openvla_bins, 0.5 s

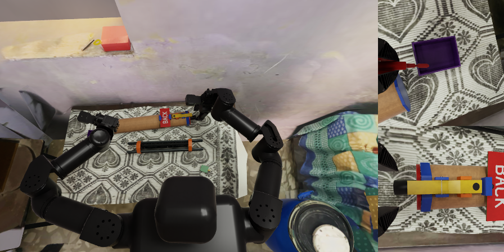R 45 -67 1173, -33 36 87, -11 -93 35, 51. L -443 34 1101, -34 23 91, 25 -91 33, 13. Camera 1153, -1 -35 -94

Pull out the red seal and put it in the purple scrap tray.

128 128 128 128 128 128 135 79 139 156 125 119 92 0
